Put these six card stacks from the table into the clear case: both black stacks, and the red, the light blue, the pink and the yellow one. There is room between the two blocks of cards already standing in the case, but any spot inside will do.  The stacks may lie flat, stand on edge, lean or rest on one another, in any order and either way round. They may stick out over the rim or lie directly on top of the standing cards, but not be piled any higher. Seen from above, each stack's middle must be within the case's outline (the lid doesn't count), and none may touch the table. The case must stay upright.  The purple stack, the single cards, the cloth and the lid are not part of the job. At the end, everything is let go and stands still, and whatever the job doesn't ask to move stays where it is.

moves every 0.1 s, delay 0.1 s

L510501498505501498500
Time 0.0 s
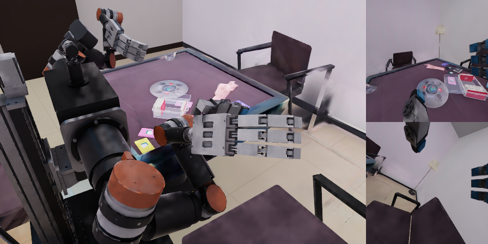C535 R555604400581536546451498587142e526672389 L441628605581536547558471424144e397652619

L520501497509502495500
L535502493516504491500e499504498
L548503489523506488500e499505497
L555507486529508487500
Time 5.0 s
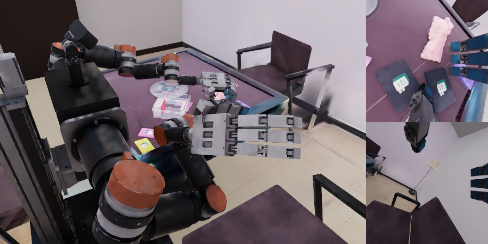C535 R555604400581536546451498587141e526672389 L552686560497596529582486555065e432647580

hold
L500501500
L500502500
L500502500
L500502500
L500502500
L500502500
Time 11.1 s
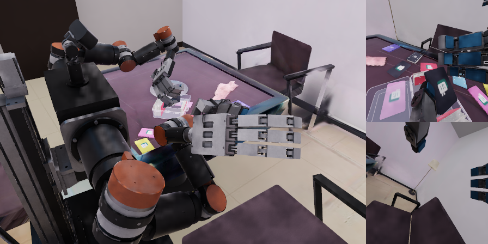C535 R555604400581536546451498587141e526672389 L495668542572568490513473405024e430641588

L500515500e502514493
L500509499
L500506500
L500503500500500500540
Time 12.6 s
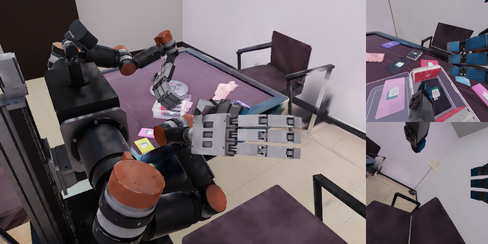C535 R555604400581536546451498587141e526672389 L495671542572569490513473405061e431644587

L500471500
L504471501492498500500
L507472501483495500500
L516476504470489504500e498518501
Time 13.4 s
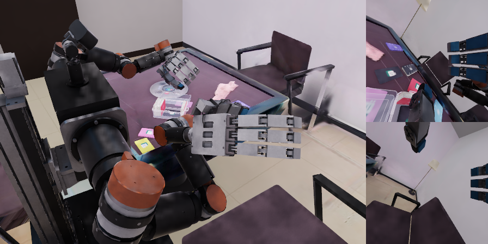C535 R555604400581536546451498587141e526672389 L510648545570563466543425450062e430651586

L560482510469481521500e502520481
L562483509471481521500e501524477
L563488508472480521500
L562493507472479523500
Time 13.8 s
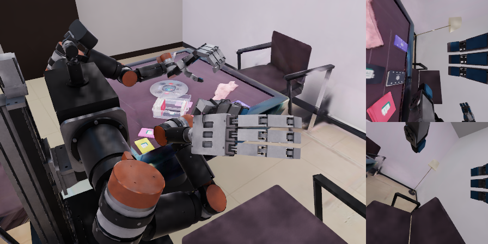C535 R555604400581536546451498587141e526672389 L541640551561565454577437513062e432659575

L561498507472478523500
L546505504479477522500
L533510504486477522500e499508477
L517519500494477520500e496509485
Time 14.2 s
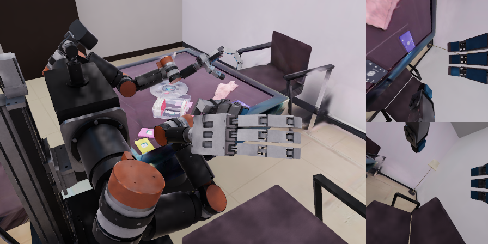C535 R555604400581536546451498587141e526672389 L564642556555569453578478559062e432665562

L503522496500478519500
L485532487510479523500
L471539479518482527500
L462541473521488528500
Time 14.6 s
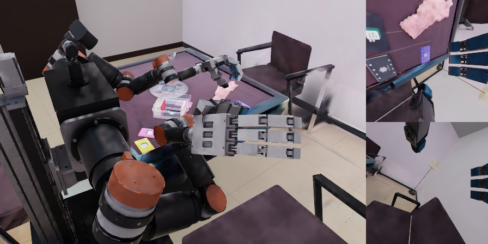C535 R555604400581536546451498587141e526672389 L558657552536592482558493581064e431666558

L458539470522493527500
L465534474518497521500e505487498
L472531479513498516500e505486502
L482522490511499510500
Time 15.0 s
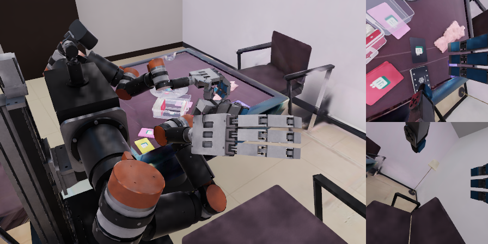C535 R555604400581536546451498587141e526672389 L543673542505600508554491583064e432664555

L489515491506500506500
L494509496502500503500
L499501498e502496504
Le502495503
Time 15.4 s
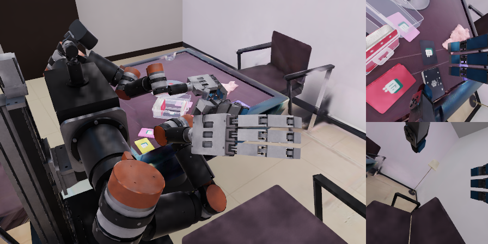C535 R555604400581536546451498587141e526672389 L539678539496599516555489583064e433663553

hold
hold
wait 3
L501508499
L502516498
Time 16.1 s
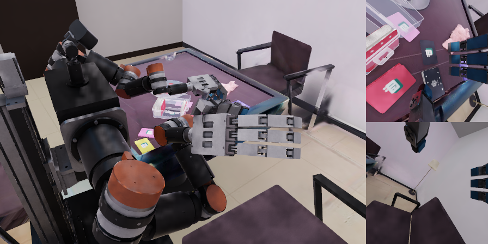C535 R555604400581536546451498587141e526672389 L539679540497599516555488583064e433662554

L501517499
L501516499e501497503
L500512500e502494505
L500506502
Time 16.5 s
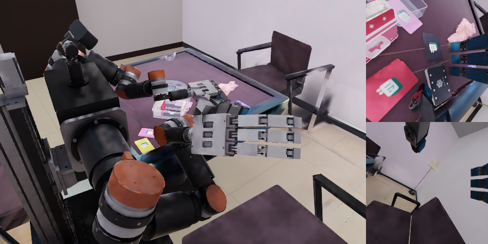C535 R555604400581536546451498587141e526672389 L540686539497599516555489583064e432663554

L500504500
L500503500
hold
hold
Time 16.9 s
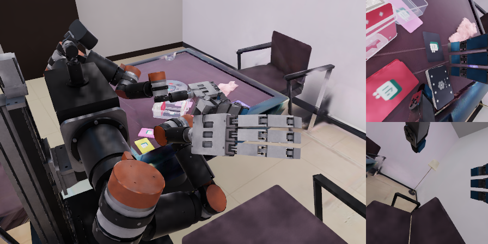C535 R555604400581536546451498587141e526672389 L540687539497599516555488583064e432663555

hold
hold
hold
L500501500
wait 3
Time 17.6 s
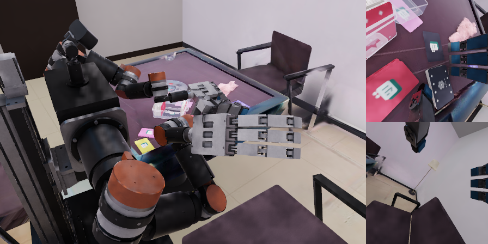C535 R555604400581536546451498587141e526672389 L540687539497599516555488583064e432663555

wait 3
L500500500501500500490
L500500500501500500490
L500500500500500500496
L500500500500500500494
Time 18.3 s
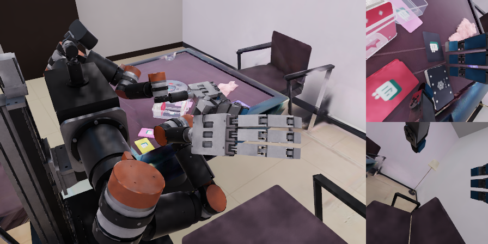C535 R555604400581536546451498587141e526672389 L540687539497599517555488583049e432662555

L500500500500500500495e502494503
L500500500499500501493e503494503
L500499501499500501493
L500500501499500501493
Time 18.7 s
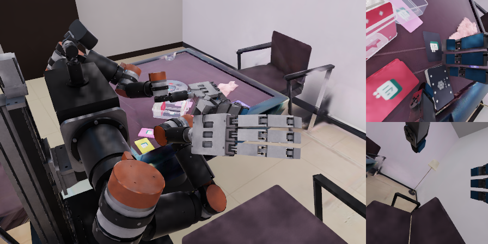C535 R555604400581536546451498587141e526672389 L540687539496599516555489583036e433661555

L500496500
L500493500
L500488500
L500483500
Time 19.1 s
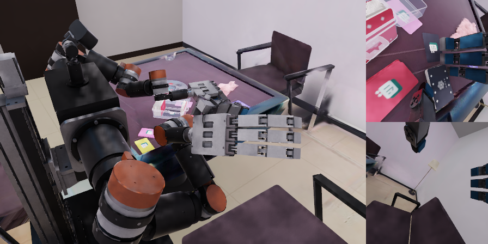C535 R555604400581536546451498587141e526672389 L540685539495599516555490583032e433661556

L501489500
L500498500
hold
hold
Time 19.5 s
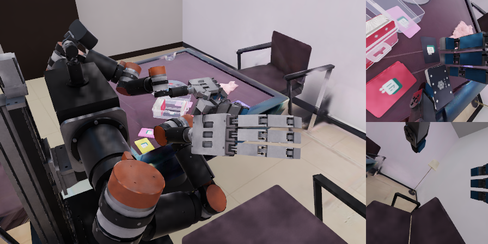C535 R555604400581536546451498587141e526672389 L540682539495599516555490583032e434659556

hold
hold
hold
hold
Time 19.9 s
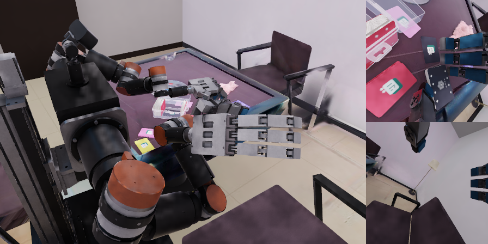C535 R555604400581536546451498587141e526672389 L540682539495599515555490583032e434659557

hold
L508495504501502497495
L515491508502504494495
L524483516505509489500
L534476522507513484500
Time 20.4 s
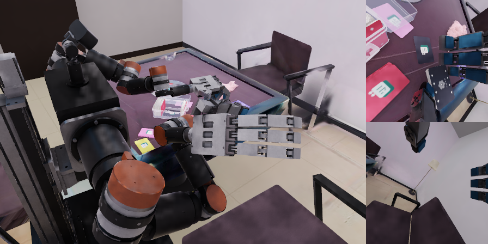C535 R555604400581536546451498587141e526672389 L545679541504598518559483579026e433659560

L535470525507521483500
L533465524509529482500
L519468520510530487500
L505475510510530495500
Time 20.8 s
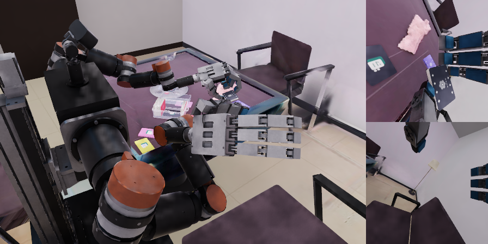C535 R555604400581536546451498587141e526672389 L559664549537590520576457548025e430657576

L493476507510529497500
L483479503509529497500
L469482500507530496500
L458484497504531496500
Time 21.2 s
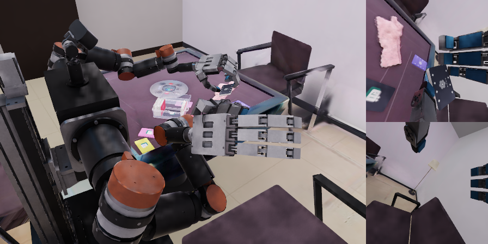C535 R555604400581536546451498587141e526672389 L551654549552585509585448494025e429650585

L449490497504531495500
L441491495504530494500
L438497496508529494500e501489505
L437501496511528494500e502491503
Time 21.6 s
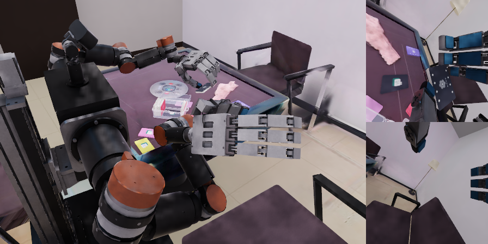C535 R555604400581536546451498587141e526672389 L528652547558581492570445455025e429642589

L440505496517527494500
L442510497524527493500
L456515498525523495500
L470519499524518496500
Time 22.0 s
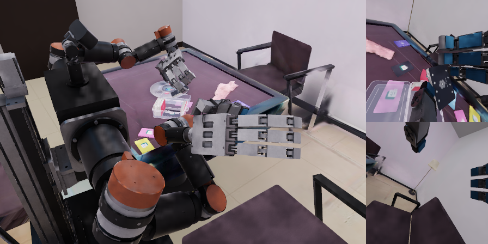C535 R555604400581536546451498587141e526672389 L500657545561579492535465413025e431636589

L482512498517512497500e505501491
L491510500511507498500
L496505500505504499500
hold
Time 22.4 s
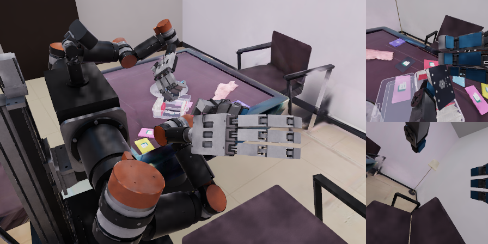C535 R555604400581536546451498587141e526672389 L494662545563578499522482404025e432634586

hold
hold
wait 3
L500506499
L500513499
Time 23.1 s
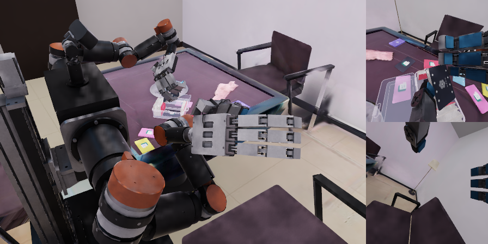C535 R555604400581536546451498587141e526672389 L494662545563578499522481404025e433634586

L499518500
L499520501
L500518500
L500515500e501514495
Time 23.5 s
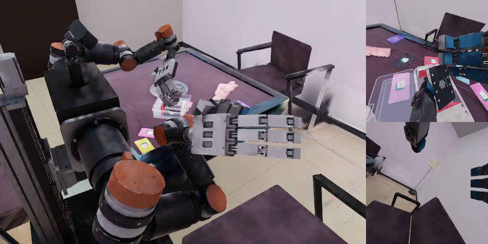C535 R555604400581536546451498587141e526672389 L494670545563578499521481404025e432639586

L499510500e502512494
L500505499
L500503500500500500540
L500501500500500500540
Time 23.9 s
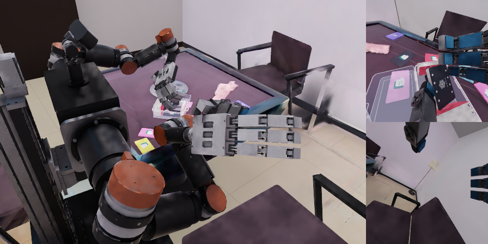C535 R555604400581536546451498587141e526672389 L494673545563578499521481404037e432642585

L500500500500500500514
hold
hold
hold
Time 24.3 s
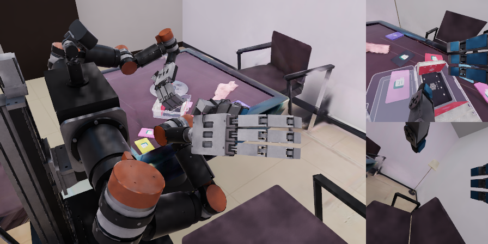C535 R555604400581536546451498587141e526672389 L494674545563578499522481404061e432642585

hold
L500499500
L500497500
L500490500
L500485500
L501478500
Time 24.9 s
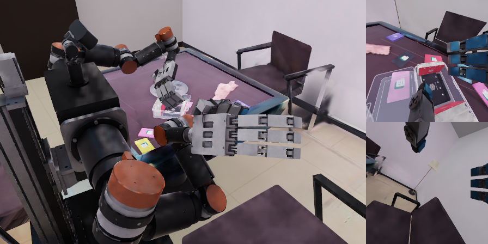C535 R555604400581536546451498587141e526672389 L494670545562578499522482404061e433640585

L501472500
L495475487495500503500
L490481474489500507500
L481497456493503514505
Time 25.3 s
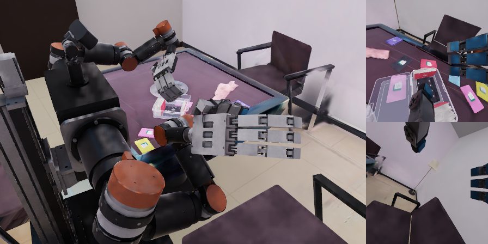C535 R555604400581536546451498587141e526672389 L492660541559581494523477405061e434639583

L473509440499506520505
L472516437502506520500e507525467
L472521438503504521500e505524466
L478527451502502517500
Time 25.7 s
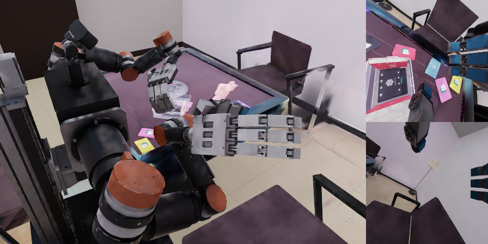C535 R555604400581536546451498587141e526672389 L480665512527596491524484404065e435649572

L484534465502502512500
L490528480501501508500
L496520492501501504500
L499511497
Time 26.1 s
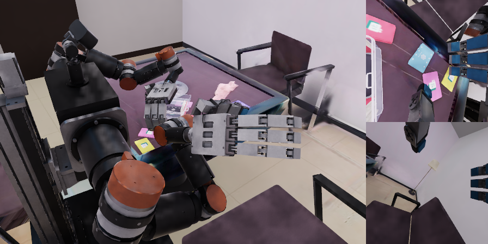C535 R555604400581536546451498587141e526672389 L475677503515599492524489404065e435655566

L499502499
Le498501505
hold
hold
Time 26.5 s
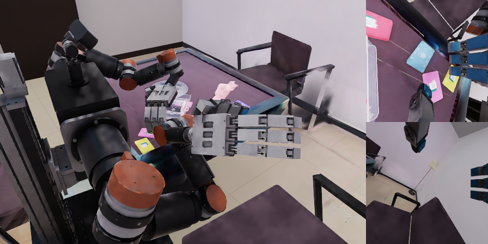C535 R555604400581536546451498587141e526672389 L475678502514599493523489403065e435655565

hold
hold
hold
L500507501500499500500
L499515502499498499500
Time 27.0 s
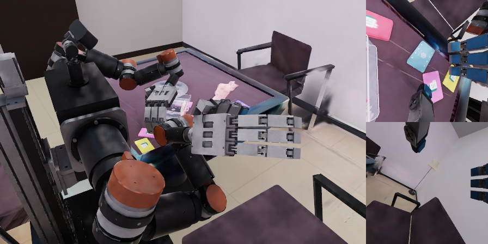C535 R555604400581536546451498587141e526672389 L475679502514599493524489403065e435656566

L499517502
L499515501500499501500
L499510500
L500507500
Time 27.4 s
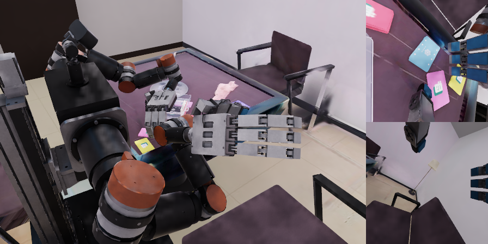C535 R555604400581536546451498587141e526672389 L475686503514599492526489404065e433660567

L500505500
L500503500e499498506
Le499498506
hold
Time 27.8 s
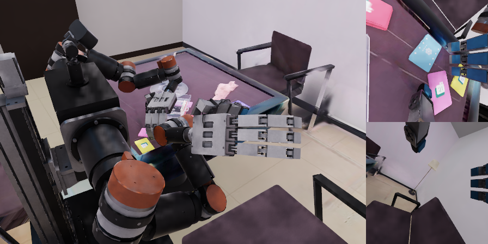C535 R555604400581536546451498587141e526672389 L475687503514599492526489404066e433660567

hold
hold
L500501501
hold
hold
hold
hold
hold
L500501500
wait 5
L499501500
L499502500501500499500
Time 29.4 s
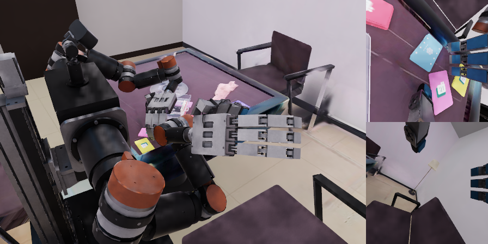C535 R555604400581536546451498587141e526672389 L475687503514599492526489404066e433659568

hold
hold
hold
hold
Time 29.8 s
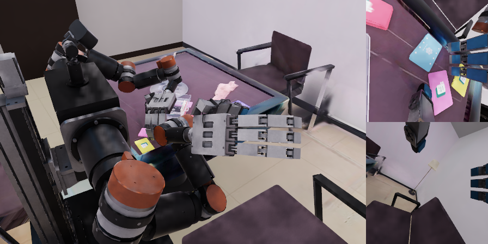C535 R555604400581536546451498587141e526672389 L475687502515599493526489404065e432660568

L500500500499500500495
L500500501499500500495
L500500501500500500493
L501500500500500500495
L500501500500500500495
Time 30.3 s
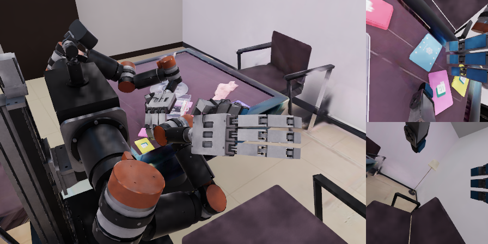C535 R555604400581536546451498587141e526672389 L475687503515599492526488404055e432660568

L500501500500500500494
L500501500501500500496
L500501500502500500492
L500501500502500500493
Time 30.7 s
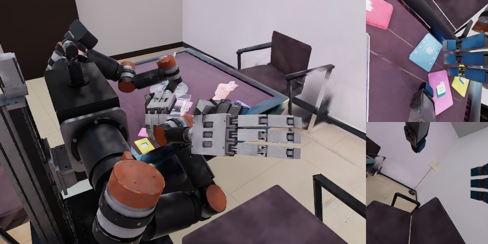C535 R555604400581536546451498587141e526672389 L475688502515599493526489404041e433660568

L500500500502500499493
L500494500
L500491501
L501487500
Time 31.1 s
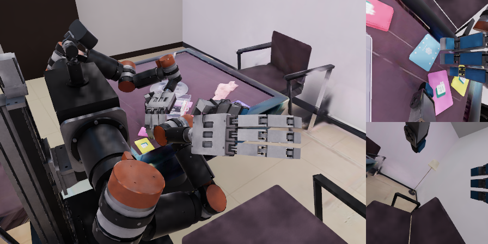C535 R555604400581536546451498587141e526672389 L474686503515599495526491404033e433659568

L501484500
L500491500
L500498500
Le500497504
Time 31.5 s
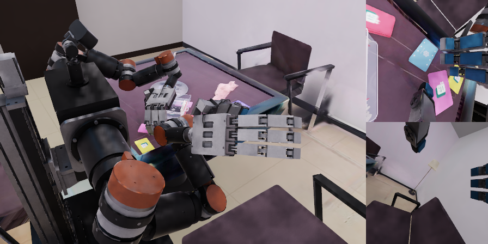C535 R555604400581536546451498587141e526672389 L475682503516599495526491404033e433658569

Le500497504
hold
hold
hold
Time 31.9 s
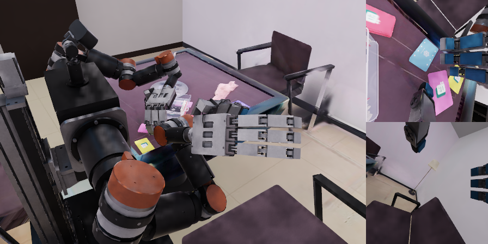C535 R555604400581536546451498587141e526672389 L475682503516599495526491404033e433657569

hold
hold
hold
hold
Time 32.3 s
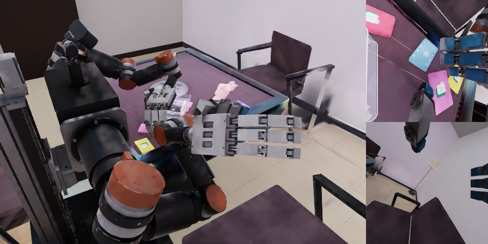C535 R555604400581536546451498587141e526672389 L475682503516599495526491404033e434656570

L505495506501500499494
L509490512502499498494
L516479523501498495500
L522472534501497493500
L528466540496493492500
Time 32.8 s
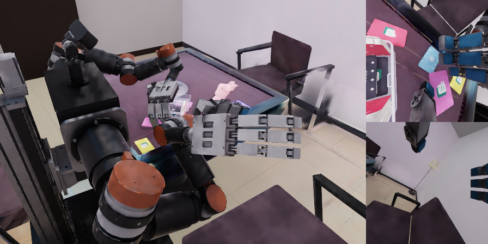C535 R555604400581536546451498587141e526672389 L481673513522597497528491404026e435648573

L532462545491491490500
L531466548489489488500
L530468549488488486500
L521487542497493485500
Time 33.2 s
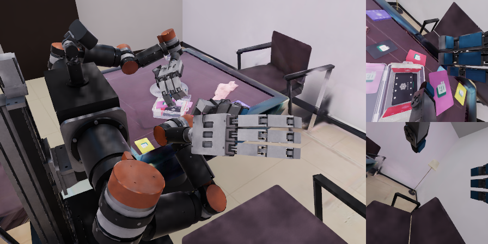C535 R555604400581536546451498587141e526672389 L495659534542590487538469413026e435638580

L512503533507498486500e500491504
L505510520508501492500e504492496
L500509506505502497500
L499505502503501499500
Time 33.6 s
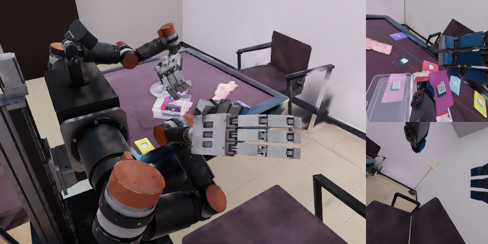C535 R555604400581536546451498587141e526672389 L498661543554584495535472410026e435634582

hold
hold
hold
L501506500
